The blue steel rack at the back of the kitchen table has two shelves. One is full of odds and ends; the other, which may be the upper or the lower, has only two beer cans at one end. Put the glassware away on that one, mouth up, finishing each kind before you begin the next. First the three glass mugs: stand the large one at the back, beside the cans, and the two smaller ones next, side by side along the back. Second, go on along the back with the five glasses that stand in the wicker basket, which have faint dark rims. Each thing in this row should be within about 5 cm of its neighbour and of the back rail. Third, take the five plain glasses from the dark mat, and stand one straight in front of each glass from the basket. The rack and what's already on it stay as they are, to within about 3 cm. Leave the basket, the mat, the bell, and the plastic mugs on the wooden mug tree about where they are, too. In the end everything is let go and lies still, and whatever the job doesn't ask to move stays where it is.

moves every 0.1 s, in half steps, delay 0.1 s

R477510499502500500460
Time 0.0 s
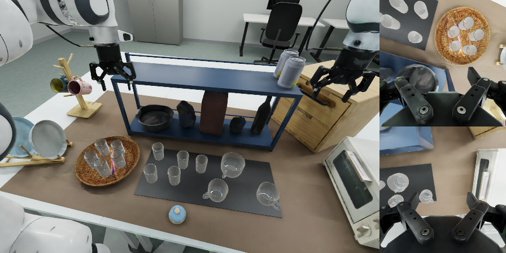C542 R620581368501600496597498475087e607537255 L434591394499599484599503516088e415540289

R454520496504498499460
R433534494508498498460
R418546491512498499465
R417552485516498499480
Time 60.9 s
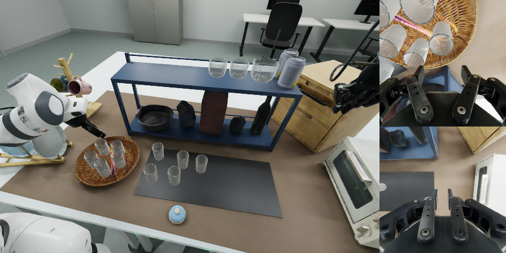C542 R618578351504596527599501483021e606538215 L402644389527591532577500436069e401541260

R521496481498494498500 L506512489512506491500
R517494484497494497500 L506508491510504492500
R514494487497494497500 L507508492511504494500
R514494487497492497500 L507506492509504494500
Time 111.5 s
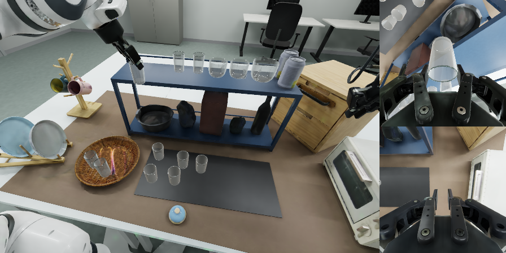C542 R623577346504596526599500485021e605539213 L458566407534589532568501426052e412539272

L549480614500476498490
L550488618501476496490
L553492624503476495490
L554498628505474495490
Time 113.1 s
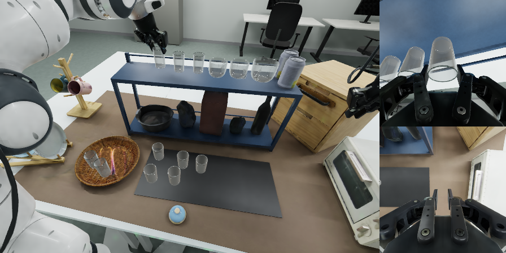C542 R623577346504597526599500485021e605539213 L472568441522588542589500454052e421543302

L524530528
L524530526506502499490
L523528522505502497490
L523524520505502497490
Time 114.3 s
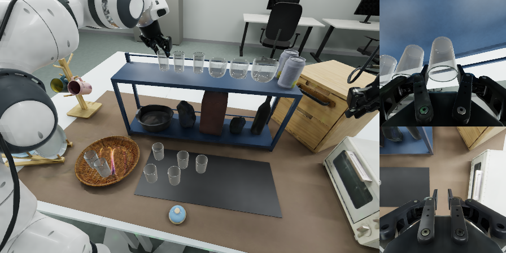C542 R623577346504597526599500485021e605539213 L475572444523586545589500454052e422544304

hold
hold
hold
hold
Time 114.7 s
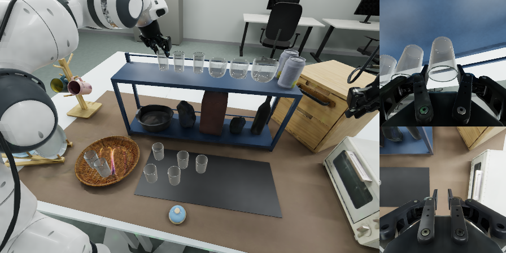C542 R623577346504597526599500485021e605539213 L475572444524586544588500453052e422544304

hold
hold
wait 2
L500498498498498500514
L500498498498498500510
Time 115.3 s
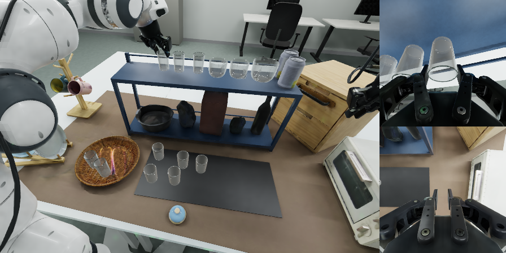C542 R623577346504597526599500485021e605539213 L475572444524586544588500453052e422544304

L500498498498498500510
L500498498498498500507
hold
hold
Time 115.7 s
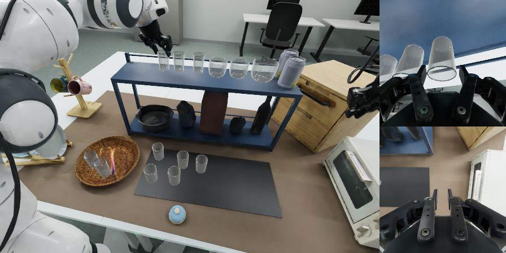C542 R623577346504597526599500485021e605539213 L475572444524586545588500453062e422544304

hold
hold
L498502498
hold
hold
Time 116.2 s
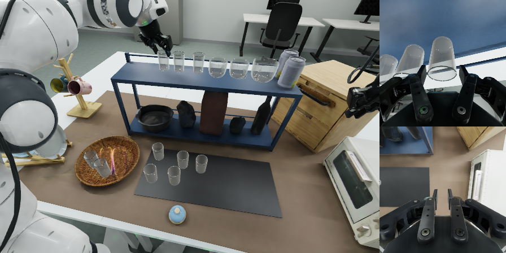C542 R623577346504597526599500485021e605539213 L475572444524587544588500453062e422544304

hold
L492494490
L485486477
L477478460500502502500
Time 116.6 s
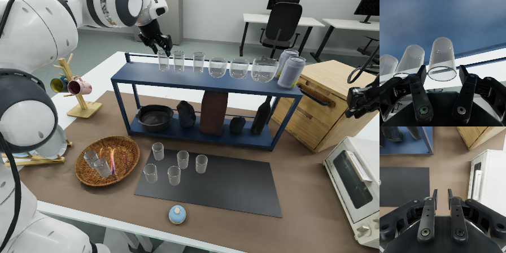C542 R623577346504597526599500485021e605539213 L474571443524587544588499453062e422543303

L470472445
L460484427497514505500
L451500412495524505500
L447518405493538506500
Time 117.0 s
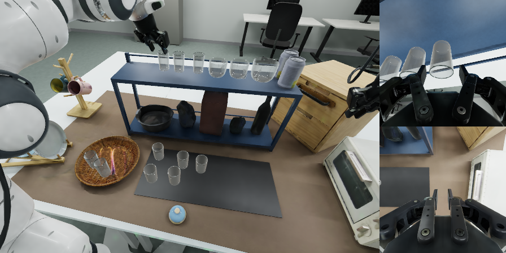C542 R623577346504597526599500485021e605539213 L471567437523588542587500451062e420542299

L444530401493546506500
L443540404495550505500
L445544403495552505500
L447550407497552503500
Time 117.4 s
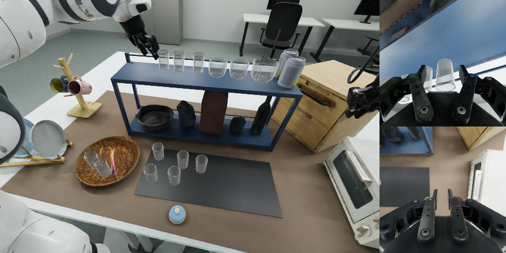C542 R623577346504597526599500485021e605539213 L463570425528590532575500434062e417540291

L448552409498550502500
L448558411500548502500
L451560412500546502500
L451564414502544500500
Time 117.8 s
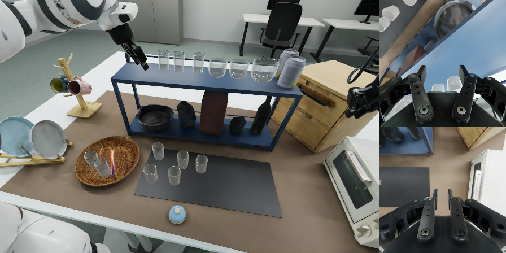C542 R623577346504597526599500485021e605539213 L456576415532592523559500419062e414539283

L453566416503542497500
L454570420503538497500
L454572420503536495500
L457572421505534495500
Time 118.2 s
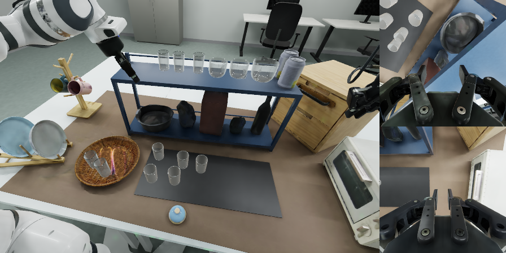C542 R623577346504597526599500485021e605539213 L448586404536592515542499409062e410539276

L457574423505534493500
L457574425507532492500
L458576427507530492500
L460576429507530492500
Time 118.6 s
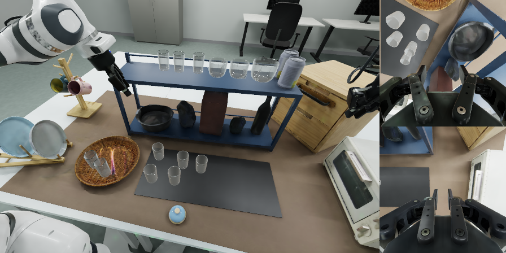C542 R623577346504597526599500485021e605539213 L441596396539591509528497404062e408539270

L461574431509528492500
L461574435509528492500
L461574435509528492500
L462574437509528492500
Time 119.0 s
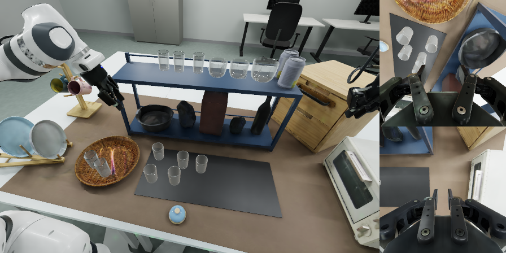C542 R623577346504597526599500485021e605539213 L436605388542591504517496402062e405540265

L462574437509528492500
L462574437509528492500
L462576437509528494500
L460576437509528494500
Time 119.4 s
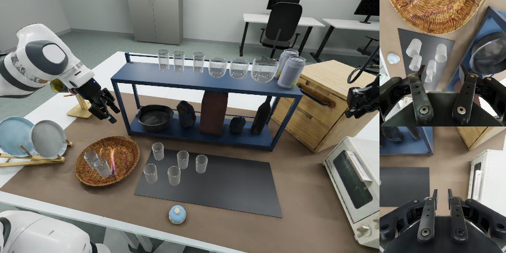C542 R623577346504597526599500485021e605539213 L430615380545589498505496400062e403541262

L458576437509528494500
L456576438509528496500
L454576436510528498500
L454576436508528498500
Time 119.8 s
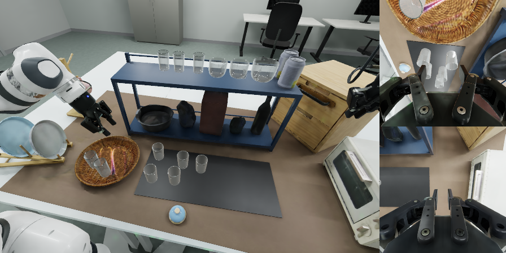C542 R623577346504597526599500485021e605539213 L425626373548587493492496400062e402541260

L456576436508528498500
L456574438508524498500
L461570441508522498500
L467556452510518498500
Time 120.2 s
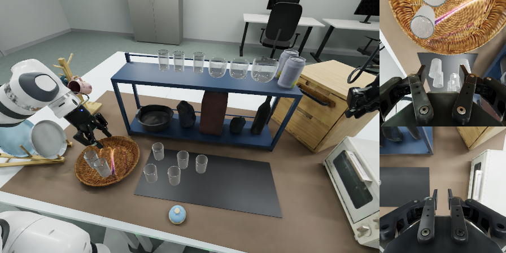C542 R623577346504597526599500485021e605539213 L419636365548587487481496402062e400542260

L473548459510514500500
L476540466510512500500
L478536472511510502500
L480534476511508502500
